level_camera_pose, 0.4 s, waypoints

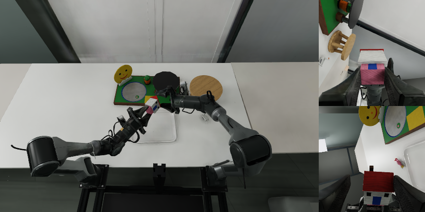R 7 663 439, -86 37 34, 30 92 -24, 73. L -56 680 383, 62 2 78, -31 -91 27, 38. Camera 907, 0 86 52, 100 0 0
R502666360414537534530592476073 L486670346562502578469409527038

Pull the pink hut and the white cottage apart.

R498670358410537523530591471073 L487668345564499577468409526025
